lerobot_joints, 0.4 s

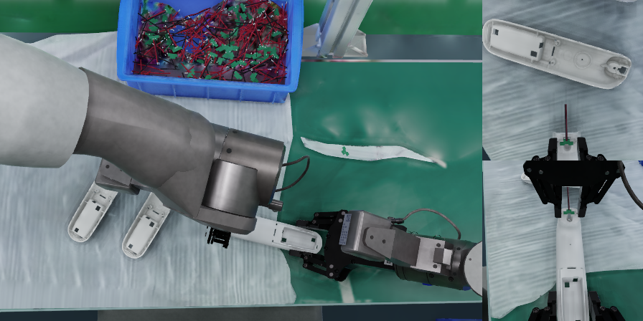R joints 72 82 -129 -122 35 -8 10, 229 -125 16, 21 77 -61, 96 -26 1, 33. L joints -106 1 124 -105 97 -53 13, 257 -19 42, 0 0 -100, 97 -25 0, 21. Camera 136 3 842, 24 -5 -97, -2 -100 5
{"right_j1.pos": 71.8, "right_j2.pos": 82.0, "right_j3.pos": -129.4, "right_j4.pos": -121.5, "right_j5.pos": 35.4, "right_j6.pos": -8.4, "right_j7.pos": 10.3, "right_grip.pos": 47, "left_j1.pos": -106.3, "left_j2.pos": 0.6, "left_j3.pos": 123.7, "left_j4.pos": -104.9, "left_j5.pos": 96.9, "left_j6.pos": -52.6, "left_j7.pos": 13.5, "left_grip.pos": 29}

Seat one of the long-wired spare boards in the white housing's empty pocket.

{"right_j1.pos": 71.8, "right_j2.pos": 82.0, "right_j3.pos": -129.4, "right_j4.pos": -121.5, "right_j5.pos": 35.4, "right_j6.pos": -8.4, "right_j7.pos": 10.3, "right_grip.pos": 68, "left_j1.pos": -109.1, "left_j2.pos": 1.5, "left_j3.pos": 122.2, "left_j4.pos": -106.1, "left_j5.pos": 96.1, "left_j6.pos": -53.5, "left_j7.pos": 15.5, "left_grip.pos": 30}
